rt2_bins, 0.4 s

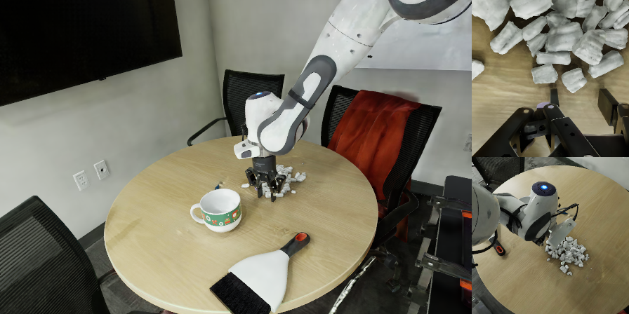R 656 -52 15, -2 1 -100, -100 0 2, 46. Camera 267 577 581, 55 -69 -48, -81 -57 -11

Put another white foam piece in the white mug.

0 128 120 129 128 128 128 120
